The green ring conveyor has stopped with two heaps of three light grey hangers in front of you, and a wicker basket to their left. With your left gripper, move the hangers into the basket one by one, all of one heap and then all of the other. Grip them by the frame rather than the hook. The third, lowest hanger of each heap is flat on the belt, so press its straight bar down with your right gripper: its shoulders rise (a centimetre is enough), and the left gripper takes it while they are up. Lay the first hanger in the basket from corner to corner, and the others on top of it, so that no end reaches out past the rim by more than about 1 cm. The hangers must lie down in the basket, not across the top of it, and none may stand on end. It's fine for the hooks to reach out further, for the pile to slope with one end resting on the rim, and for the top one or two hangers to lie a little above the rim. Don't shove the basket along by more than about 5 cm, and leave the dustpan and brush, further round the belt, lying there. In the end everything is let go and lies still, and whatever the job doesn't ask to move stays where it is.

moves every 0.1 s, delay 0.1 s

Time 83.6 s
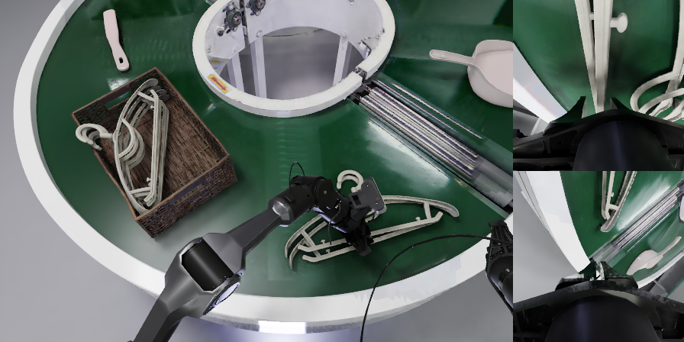C561 R594675300520576562472443578005 L545710320565576493481525595028

L501507502
L501507503
L501507503
L501506502
L500503502
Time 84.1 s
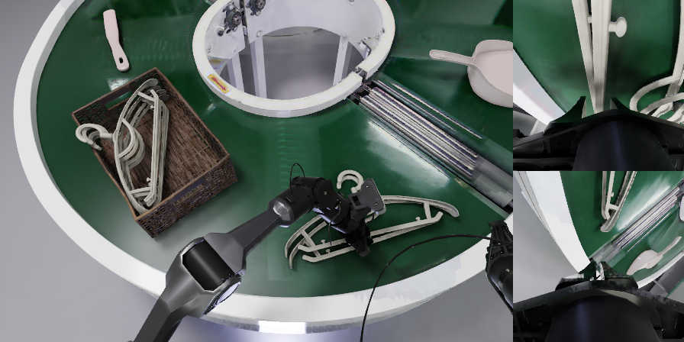C561 R594675300520576562472443578005 L545711320565576493481525595028

hold
hold
hold
L500500500500500501472
L500500500500500501472
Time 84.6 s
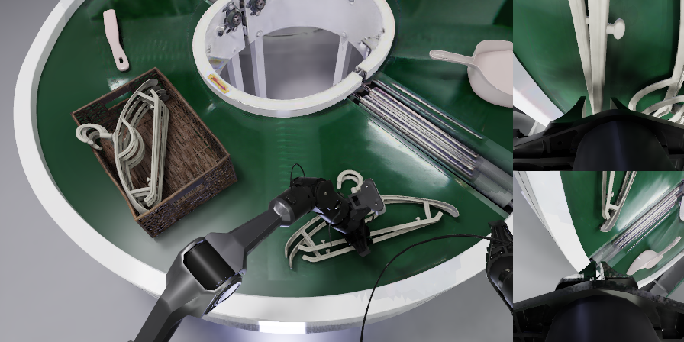C561 R594675300520576562472443578005 L545712320565576493481525595021

L500499500500499500487
L500499500500500500491
L500500500500500500491
L500499500500500500491
L500488500
L500477500
L498461500500499501491
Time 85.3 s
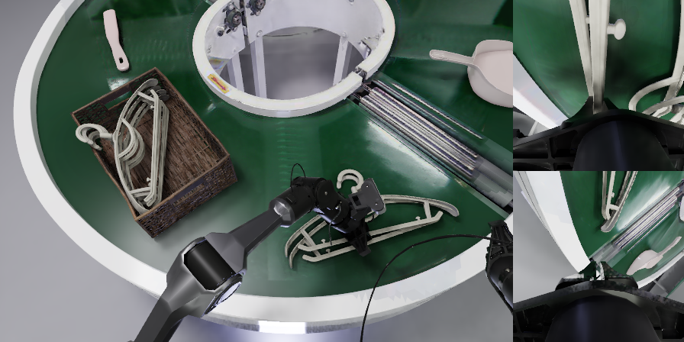C561 R594675300520576562472443578005 L545710321564576493480525595010

L495447500500498501491
L485446505502491503491
L475450511504485505491
L469462517506480506491
L464472521506478507491
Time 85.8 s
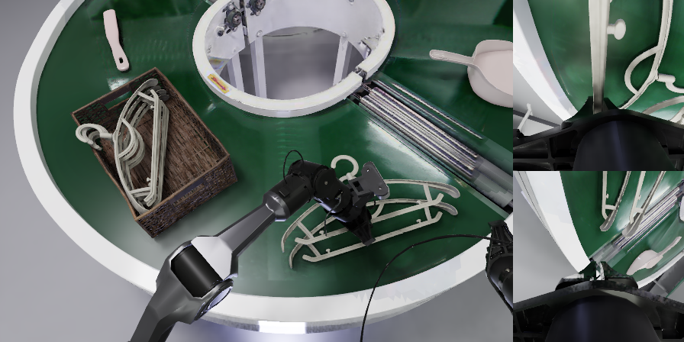C561 R594675300520576562472443578005 L540692322560580504467521592010

L462482528505480506491
L463487535506481504491
L464490538507483503491
L464491538508484503491
L464492538508485503491
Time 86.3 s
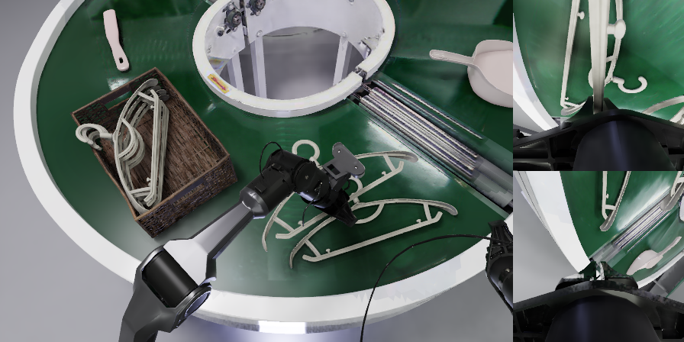C561 R594675300520576562472443578005 L527687332550584521444514582010

L464492538508485503491
L463492538508485503491
L461492538508486503491
L461492537508487503491
L460492537508487503491
